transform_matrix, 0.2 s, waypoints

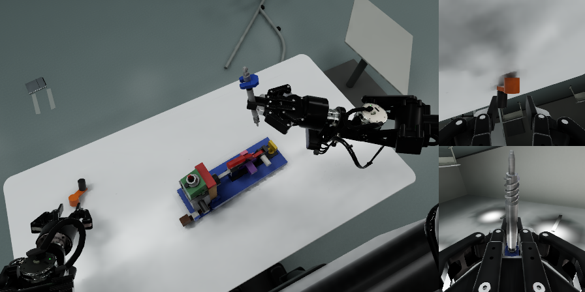R 445 -76 294, 57 81 8, -82 56 12, 15. L 504 438 56, 73 -10 -67, 34 91 23, 41. Camera 136 167 847, 40 -20 -89, -45 -89 0
right matrix: -0.051 -0.817 0.574 0.445 0.138 0.563 0.815 -0.076 -0.989 0.121 0.084 0.294; gripper: 0.015
left matrix: -0.589 0.337 0.734 0.504 0.397 0.912 -0.100 0.438 -0.704 0.233 -0.671 0.056; gripper: 0.041

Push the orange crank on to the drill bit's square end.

right matrix: -0.051 -0.817 0.575 0.445 0.140 0.564 0.814 -0.076 -0.989 0.122 0.085 0.294; gripper: 0.000
left matrix: -0.591 0.338 0.733 0.504 0.397 0.912 -0.101 0.436 -0.703 0.231 -0.673 0.053; gripper: 0.042
